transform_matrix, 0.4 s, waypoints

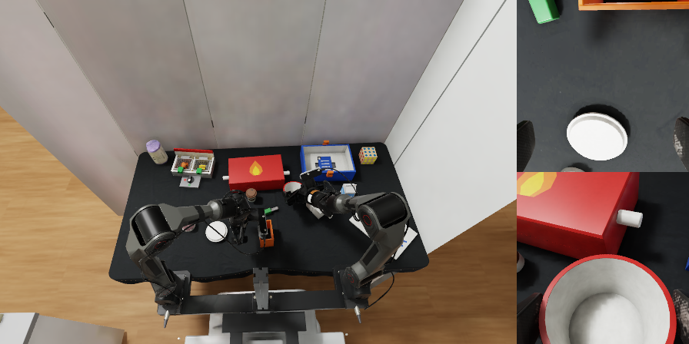R 339 -140 93, 63 39 -67, 42 -90 -13, 88. L 193 84 104, 14 11 -98, -98 -8 -15, 98. Camera -199 -4 1042, 55 1 -83, -3 -100 -3
right matrix: 0.656 0.418 0.628 0.339 0.199 -0.899 0.390 -0.140 0.728 -0.131 -0.673 0.093; gripper: 0.088
left matrix: 0.101 -0.985 0.142 0.193 -0.990 -0.085 0.112 0.084 -0.098 -0.151 -0.984 0.104; gripper: 0.098

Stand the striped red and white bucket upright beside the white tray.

right matrix: 0.411 0.662 0.627 0.344 0.348 -0.749 0.564 -0.140 0.843 -0.013 -0.538 0.078; gripper: 0.047
left matrix: 0.010 -0.999 0.035 0.206 -0.898 0.006 0.440 0.127 -0.440 -0.036 -0.897 0.088; gripper: 0.100
